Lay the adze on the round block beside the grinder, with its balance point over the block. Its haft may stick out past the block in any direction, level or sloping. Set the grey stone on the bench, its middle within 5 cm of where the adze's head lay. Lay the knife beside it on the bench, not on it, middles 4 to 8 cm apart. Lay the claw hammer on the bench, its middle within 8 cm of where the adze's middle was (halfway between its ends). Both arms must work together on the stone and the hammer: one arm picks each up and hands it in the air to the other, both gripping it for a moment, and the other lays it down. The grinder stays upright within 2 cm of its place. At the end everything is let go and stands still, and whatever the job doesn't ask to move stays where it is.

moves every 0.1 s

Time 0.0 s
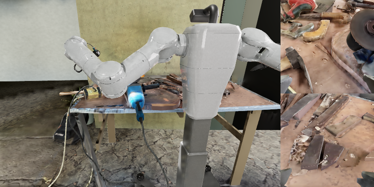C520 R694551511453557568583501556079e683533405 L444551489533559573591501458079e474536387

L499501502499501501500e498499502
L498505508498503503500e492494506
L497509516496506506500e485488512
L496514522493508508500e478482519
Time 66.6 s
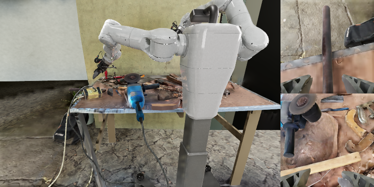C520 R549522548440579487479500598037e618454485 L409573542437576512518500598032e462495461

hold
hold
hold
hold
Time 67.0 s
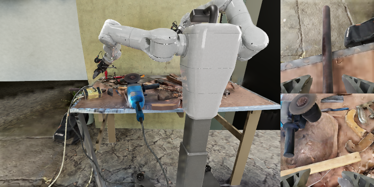C520 R549522548440579487479500598037e618454485 L409573542437576512518500598032e462495461

done
